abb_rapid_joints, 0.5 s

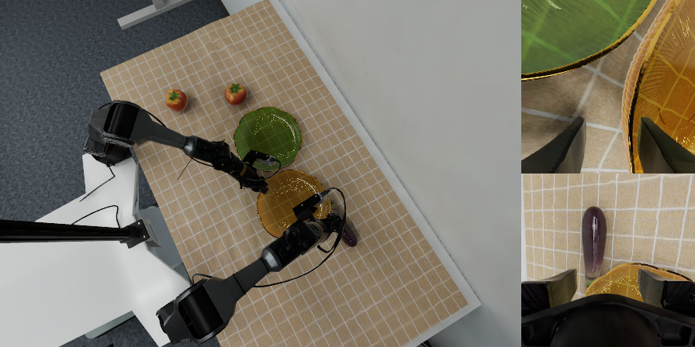R joints 6 115 -90 -14 44 -78, 493 -283 115, 43 -14 -89, -90 -7 -43, 71. L joints -38 125 -84 -33 21 -43, 389 -65 29, 30 -48 -82, 44 -69 57, 36. Camera 312 -214 942, 11 21 -97, 88 -47 0
T_ROB_R: MoveAbsJ [6.4,115.4,-89.7,-14.0,44.0,-78.2], vmax, fine, tool0;
T_ROB_R: g_MoveTo 71.3;
T_ROB_L: MoveAbsJ [-37.5,125.0,-83.6,-32.9,21.3,-43.5], vmax, fine, tool0;
T_ROB_L: g_MoveTo 35.9;

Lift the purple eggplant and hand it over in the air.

T_ROB_R: MoveAbsJ [0.7,128.5,-105.1,-10.3,45.8,-86.1], vmax, fine, tool0;
T_ROB_R: g_MoveTo 71.8;
T_ROB_L: g_MoveTo 36.2;
